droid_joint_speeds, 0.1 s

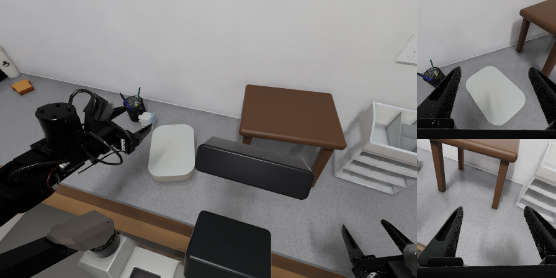R joints 13 24 -19 0 5 -13, 166 -291 280, 91 34 -23, 38 -91 14, 83. L joints -8 47 -42 3 -8 7, 243 284 361, 95 -22 -23, -26 -95 -15, 89. Camera -46 -6 733, 59 19 -78, 30 -95 0

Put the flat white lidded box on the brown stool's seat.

[0.44, 0.52, -0.47, 0.06, -0.08, -0.26, 0.22, 0.07, 0.12, 0.03, -0.02, -0.04, 0.15, 0.12]
